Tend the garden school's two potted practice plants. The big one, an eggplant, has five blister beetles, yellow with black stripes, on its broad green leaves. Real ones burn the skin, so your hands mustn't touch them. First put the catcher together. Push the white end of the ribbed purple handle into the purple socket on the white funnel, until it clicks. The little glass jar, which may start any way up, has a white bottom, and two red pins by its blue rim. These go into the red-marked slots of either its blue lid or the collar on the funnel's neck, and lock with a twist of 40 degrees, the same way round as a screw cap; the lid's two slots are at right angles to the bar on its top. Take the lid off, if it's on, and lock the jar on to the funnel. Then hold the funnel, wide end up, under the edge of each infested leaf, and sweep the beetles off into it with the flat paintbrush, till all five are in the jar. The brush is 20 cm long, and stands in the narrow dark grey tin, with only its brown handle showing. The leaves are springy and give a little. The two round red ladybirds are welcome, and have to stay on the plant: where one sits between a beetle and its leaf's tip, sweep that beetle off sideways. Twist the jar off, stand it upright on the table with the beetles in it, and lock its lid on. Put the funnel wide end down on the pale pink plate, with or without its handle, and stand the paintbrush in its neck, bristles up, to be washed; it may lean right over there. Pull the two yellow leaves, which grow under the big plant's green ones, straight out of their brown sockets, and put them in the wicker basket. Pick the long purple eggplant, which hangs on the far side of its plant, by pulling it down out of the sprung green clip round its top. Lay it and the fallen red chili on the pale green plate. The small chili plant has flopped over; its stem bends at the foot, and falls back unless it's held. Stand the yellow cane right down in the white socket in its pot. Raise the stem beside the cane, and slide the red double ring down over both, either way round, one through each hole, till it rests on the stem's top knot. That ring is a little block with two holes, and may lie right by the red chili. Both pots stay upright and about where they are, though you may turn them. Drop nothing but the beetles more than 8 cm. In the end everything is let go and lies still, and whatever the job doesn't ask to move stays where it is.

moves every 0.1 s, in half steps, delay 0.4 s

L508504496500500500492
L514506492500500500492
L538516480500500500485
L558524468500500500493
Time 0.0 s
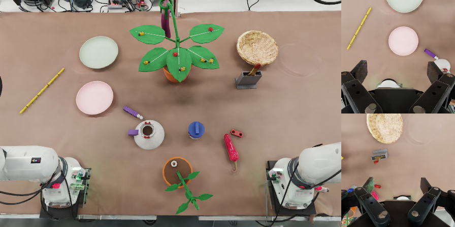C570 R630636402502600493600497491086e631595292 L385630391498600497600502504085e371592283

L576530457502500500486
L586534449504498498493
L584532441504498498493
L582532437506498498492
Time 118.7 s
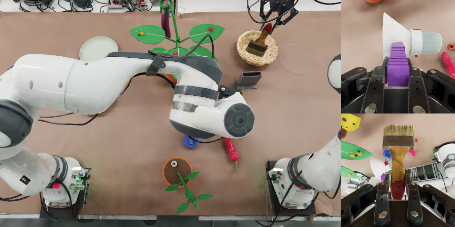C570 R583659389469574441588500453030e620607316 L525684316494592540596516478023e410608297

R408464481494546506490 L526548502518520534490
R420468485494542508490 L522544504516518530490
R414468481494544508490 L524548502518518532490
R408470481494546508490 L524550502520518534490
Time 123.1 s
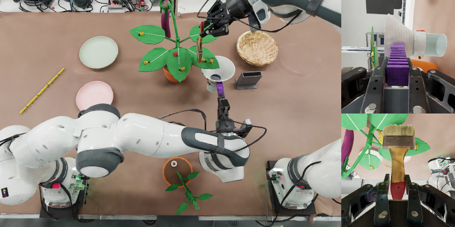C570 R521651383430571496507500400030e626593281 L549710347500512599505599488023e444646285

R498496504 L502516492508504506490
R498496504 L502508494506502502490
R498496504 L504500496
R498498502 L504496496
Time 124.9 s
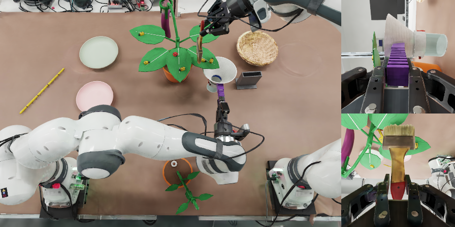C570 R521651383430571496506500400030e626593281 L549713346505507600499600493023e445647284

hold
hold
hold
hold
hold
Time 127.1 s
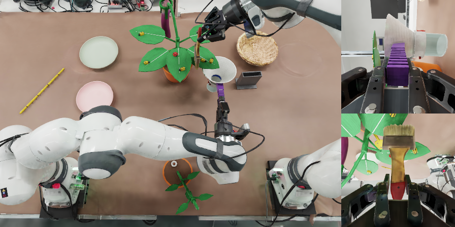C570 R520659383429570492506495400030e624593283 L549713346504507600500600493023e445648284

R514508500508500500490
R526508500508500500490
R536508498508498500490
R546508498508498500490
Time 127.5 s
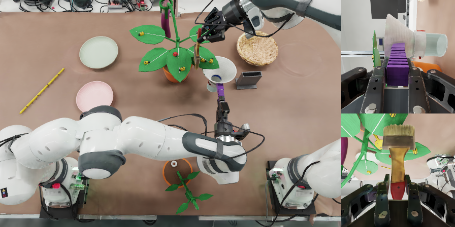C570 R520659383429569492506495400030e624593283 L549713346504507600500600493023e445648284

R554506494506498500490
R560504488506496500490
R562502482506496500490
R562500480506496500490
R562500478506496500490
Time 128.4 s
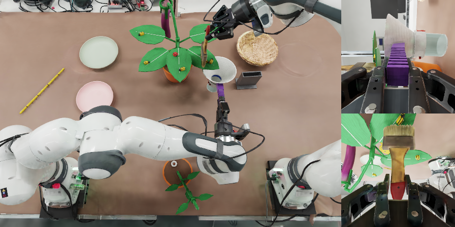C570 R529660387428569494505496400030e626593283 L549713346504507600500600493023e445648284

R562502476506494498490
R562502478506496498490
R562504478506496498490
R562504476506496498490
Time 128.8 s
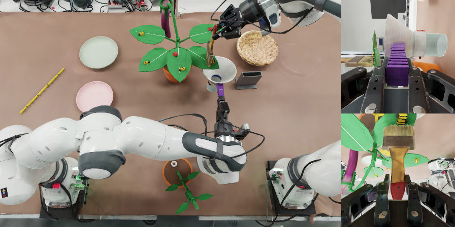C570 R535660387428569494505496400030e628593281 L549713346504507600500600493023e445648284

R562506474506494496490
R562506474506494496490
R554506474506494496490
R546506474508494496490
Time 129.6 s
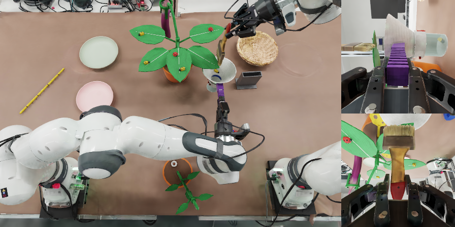C570 R547659388427568493504495400030e632592279 L549713346504507600500600493023e445648284

R522502474506494494490
R522496474506496494490
R520478474508496494490
R520460476508496494490
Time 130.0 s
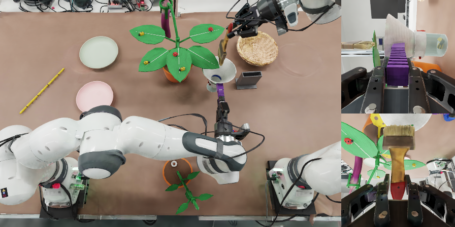C570 R548659388426567493505495400030e632592278 L549713346504507600500600493023e445648284

R518446476506496494490
R516438478504496492490
R516438480504498492490
R514440484504498492490
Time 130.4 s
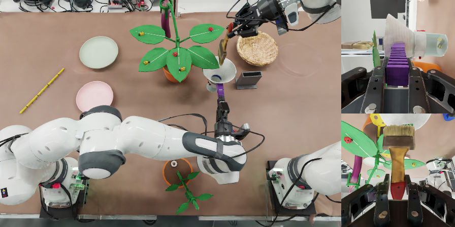C570 R548658388426567494505496400030e632592278 L549713346504507600500600493023e445648284

R514456484502500492490
R516470484502500490490
R518488486502500490490
R518498486502500490490
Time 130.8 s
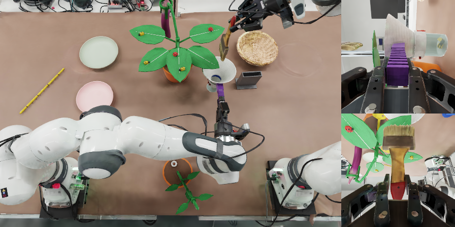C570 R548648387426567493507497400030e633592276 L549713346504507600500600493023e445648284

R518504486502500490490
R518506486502500490490
R516506486504500492490
R516506486504500492490
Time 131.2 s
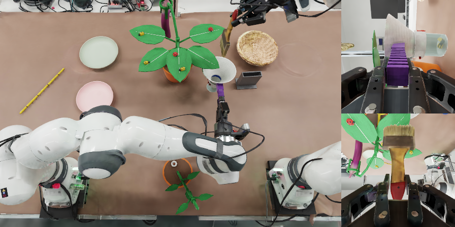C570 R547642386426567493507497400030e634592276 L549713346504507600500600493023e445648284

R516506486504500492490
R516506486504500492490
R516506486504500492490
R514504486502500492490
R512502488
R508502490
R506504492
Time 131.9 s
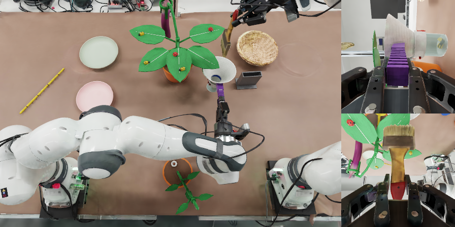C570 R548643386427568493507498400030e634592275 L549713346504507600500600493023e445647284

R504508492
R504508492
R504506492
R504504494
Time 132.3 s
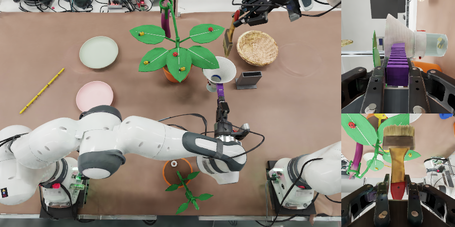C570 R549642386428569494507498400030e634592274 L549713346504507600500600493023e445647284

R504502494
R502502496
hold
hold
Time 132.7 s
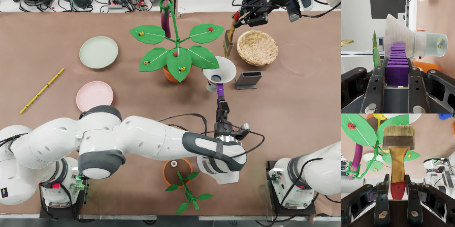C570 R549643385429570493507498400030e634592274 L549713346504507600500600493023e445647284

hold
hold
R492500498 L496498496500498500490
R486500494 L492498492502494500490
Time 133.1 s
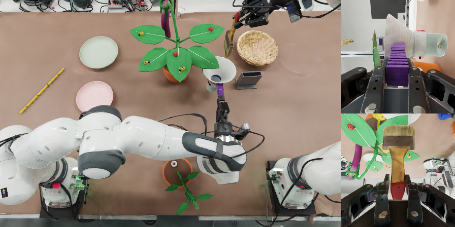C570 R549643385429570493507498400030e634592274 L549713346504507600500600493023e445647284

R464498486 L478498484504486500490
R444496480 L466496476506480502490
R424496477502498502490 L456498468508472502490
R410494473 L452502464510468500490
R414496475 L460508468510470500490
R412494477500498504490 L462516474510468500490
R410496477 L460524478510466500490
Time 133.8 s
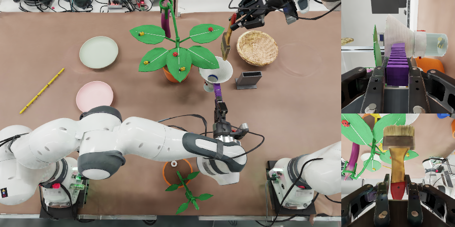C570 R545643382429570492508497400030e634592273 L545712346498506600499600494023e445648283

R412496481500498504490 L462526482510466500490
R404496483 L468524482510468500490
R398496485500498504490 L472520480510472500490
R402498489 L478516478508476500490
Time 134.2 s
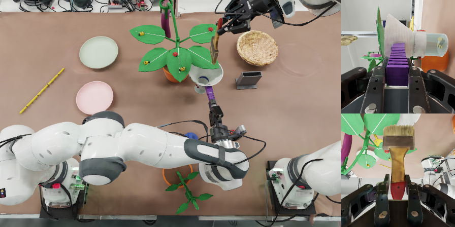C570 R533642377430571492510498400030e632592273 L537710341485502599499600498023e446650280

R398498493498498504490 L484512480506480502490
R400498497498498504490 L490510482506484502490
R406498501498498504490 L494508486504486502490
R420498509498498504490 L496508488504488504490
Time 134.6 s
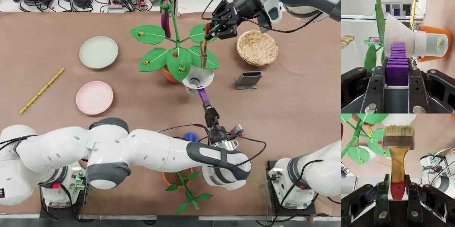C570 R523641371430571492511499401030e631592272 L532712340474499596500600501023e448657278

R430498511 L496510490504490504490
R440498514 L498510490502492504490
R444498514 L498510490502494504490
R448498514 L498508490502494504490
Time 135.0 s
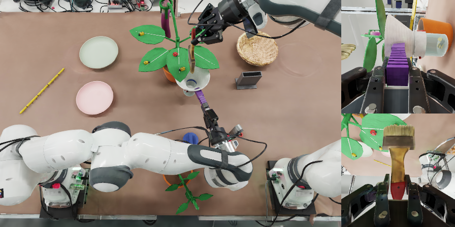C570 R511641366430571491512499401030e628592274 L530712338467497595501600503023e449661276

R450500514498498504490 L500508490502494504490
R454500514 L500508490502494504490
R456502516 L500508490502494504490
R456500516 L498508490502494504490
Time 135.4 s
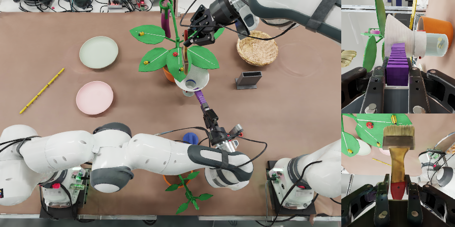C570 R505641364430571490513499401030e626592275 L530713338466497594501600503023e450663276

R456500514 L498510490504494504490
R460500516 L500508492504496502490
R464502518 L502504494
R470502520
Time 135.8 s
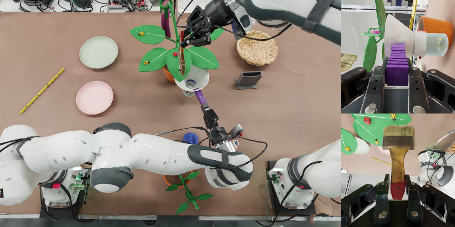C570 R503641363430571489514499401030e625592276 L530712338466497594500600503023e450663276

R472502520 L502496500
R472502520 L502496500
R472502520
R472502520
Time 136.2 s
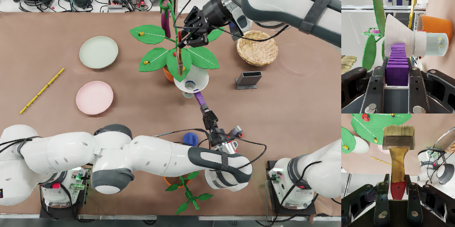C570 R501640363430571489514499401030e624593277 L529714337466496594499600504023e450664275

R474502518
R482502514
R490500510
R498496504
R504492498
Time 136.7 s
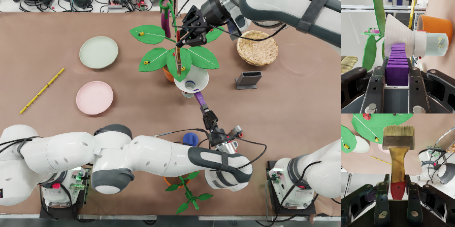C570 R499641364430570489514499401030e623593278 L529714337466496594499600504023e450665275

R506492496
R506492494
R506494494
R508494494
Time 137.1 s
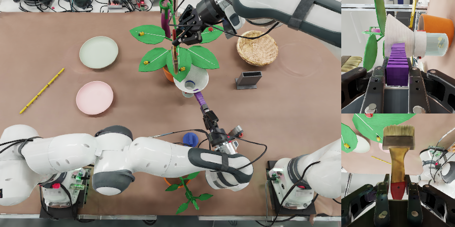C570 R497642366430570489514498401030e621593281 L529714337465495593499600505023e450666274

R508494494
R508494494
R506494494
R506494492
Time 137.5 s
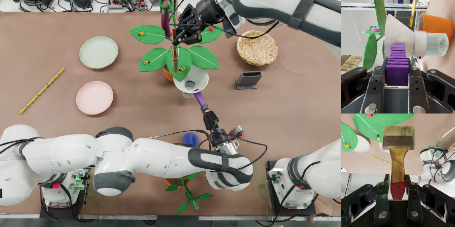C570 R496642366430570489514499401030e621593281 L530714337464495593499600505023e450668273

R506494492
R506494492
R506494492
R508494494
R506494494
R506494492
R506494492
R506494490
R506494492
R506494492
R506500492
R506504492
R506520492
R506534492500500504490
R506546492
R506554492
R506546492
R506536494504498504490
R506522494504498504490
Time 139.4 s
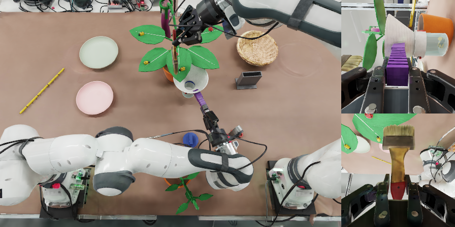C570 R497643366429570489513498401030e621593281 L529714337464495593499600505023e450668274

R504512494504498504490
R504506494504498504490
R504504494504496504490
R510506494504496504490
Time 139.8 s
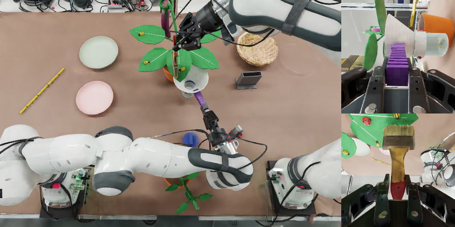C570 R497649366429570490512497401030e621593281 L529713337464495593499600505023e450667274

R514506494504496504490
R526506496504496504490
R538504498504496504490
R550504498504496502490
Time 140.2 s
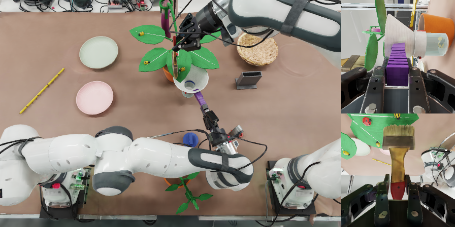C570 R497650366429570490511497401030e621593281 L529713337464495593498600505023e450667274

R560502496504496502490
R566500490
R570500485504496502490
R570498483502494502490
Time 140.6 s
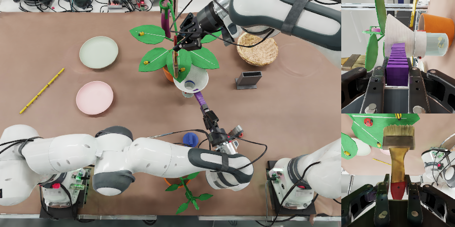C570 R498650367429569490511497401030e621593281 L529713337464495593498600505023e450667274

R570500481502494502490
R568500482502494502490
R568500484502494504490
R566502482502494504490
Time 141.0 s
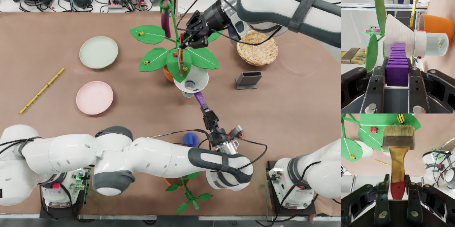C570 R504650370429570491510498401030e623593279 L529713337464495593499600505023e450667274

R564502482502494504490
R554500480502494502490
R544500480502494502490
R534500478502494502490
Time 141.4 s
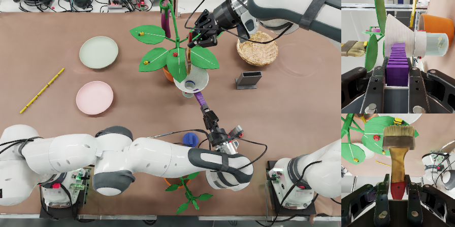C570 R511650370429570491510498401030e626592277 L529713337464495593499600505023e450667274

R526502478502494502490
R522502478502494502490
R520502478504494502490
R520494478504494502490
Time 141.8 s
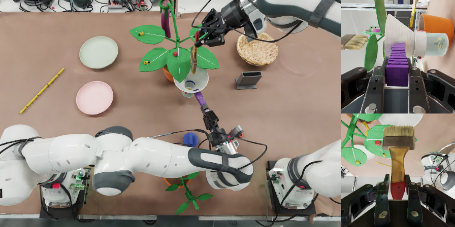C570 R516650371429569491510498401030e628592275 L529713337464495593499600505023e450667274

R518486478504494502490
R516466478502494502490
R512448478502494502490
R512446480
R512452484
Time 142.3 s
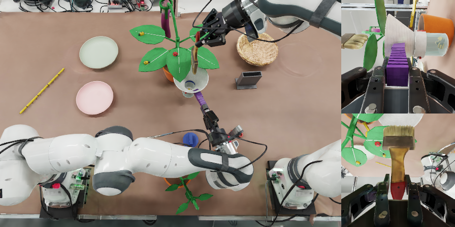C570 R517650371429569491511498401030e628592275 L529713337464495593499600505023e450667274

R514470486
R516486486
R518496486
R518500488
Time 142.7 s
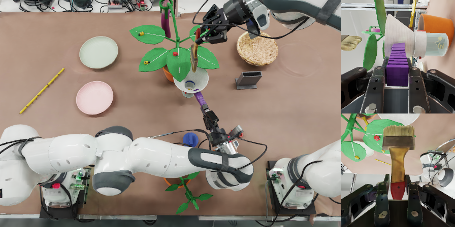C570 R516644370427568490512499401030e629592274 L529713337464495593499600505023e450667274

R518500488
R518500488
R518500488
R518500488
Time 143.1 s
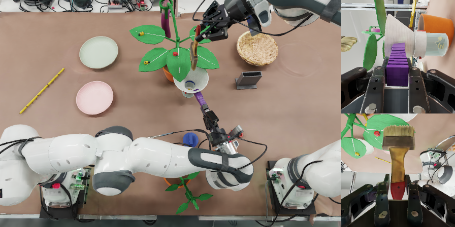C570 R516641370427568490513499401030e629592274 L529713337464495593499600505023e450667274

R516500488
R514500490
R510502492
R506506492
R506508494
R506508494
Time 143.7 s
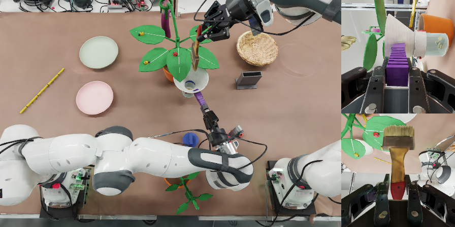C570 R517641369427568489513498401030e629592273 L529713337464495593499600505023e450667274

R506508494
R506508494
R506508494
R506508496
R506506496
R504502498
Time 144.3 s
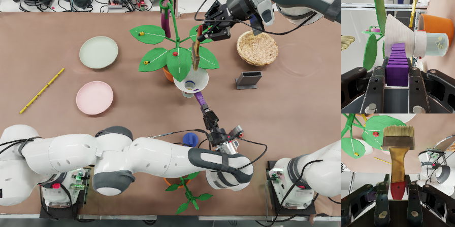C570 R517640369427568489513499401030e630592273 L529713337464495593499600505023e450667274

hold
hold
hold
hold
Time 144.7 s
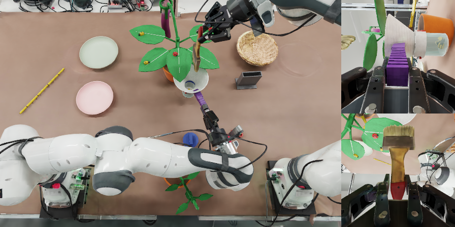C570 R518641368428569489513499401030e630592273 L529713337464495593499600505023e450667274

hold
R492500506 L492502502500496500490
R482496508 L486504504
R458490520500498500490 L464510510498488498490
R434484530502496500490 L442514514498482498490
R408482543502494500490 L424512517496478498490
R390486553500492500490 L416510517496478498490
R380494557498490500490 L414504517498480500490
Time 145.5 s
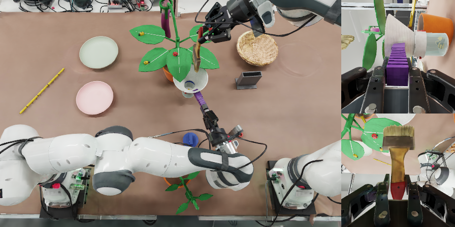C570 R517641367428569489514498401030e630592273 L529714338463496593499600504023e450667274

R376510559498490500490 L408492513498484500490
R374520557498488500490 L404482511498484500490
R378526553498488500490 L402476507498486500490
R384538551498490500490 L402470513498486502490
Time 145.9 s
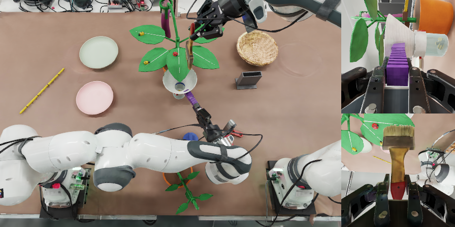C570 R509637369428569489516500401030e626593277 L519718340453500588502600501023e450666277

R390548551498490500490 L402468519498486502490
R396552549500490500490 L404470523498488502490
R406556549500492500490 L404472533498486502490
R418552547500494500490 L410474537500488502490
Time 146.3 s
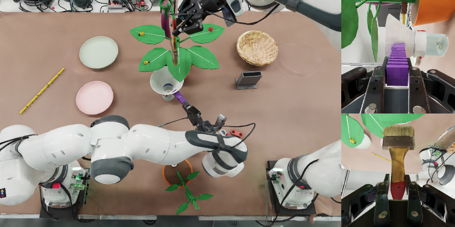C570 R495639374429569485520499402030e617596288 L508719342444503583504600499023e448659282

R430548545502494502490 L418476537500488502490
R444536536 L436480528500492502490
R454528530 L448484524498494502490
R460522524 L458486520
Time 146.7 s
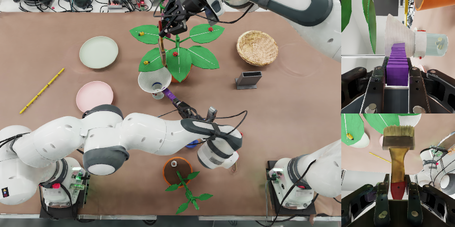C570 R484646378430569482524498403030e609600297 L496717346437505577505600498023e445651288

R464518520504496502490 L464486518498498500490
R466518520504496502490 L466486516
R466520518 L468486514500498500490
R468522518 L470488512
